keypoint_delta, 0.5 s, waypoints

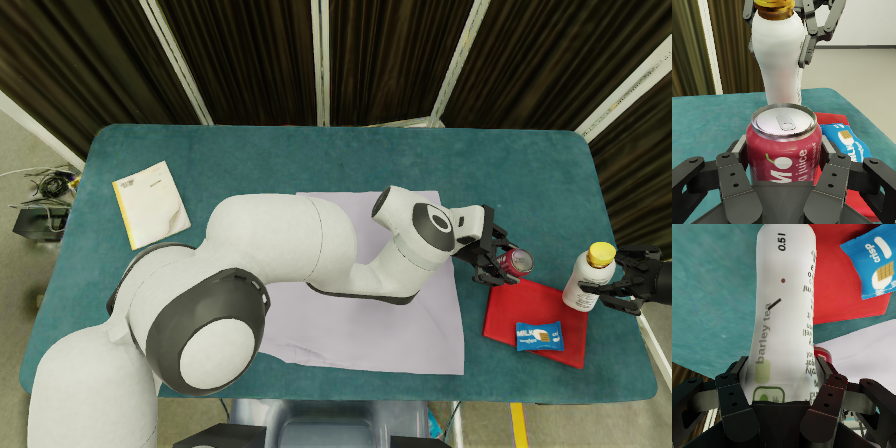R 514 695 181, -51 78 36, -56 3 -83, 58. L 380 739 209, 89 37 -27, -26 -6 -96, 57. Camera 868, 1 93 38, 100 -1 0

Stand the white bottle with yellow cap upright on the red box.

R545494448447445505485443575 L534540481517473533499463455
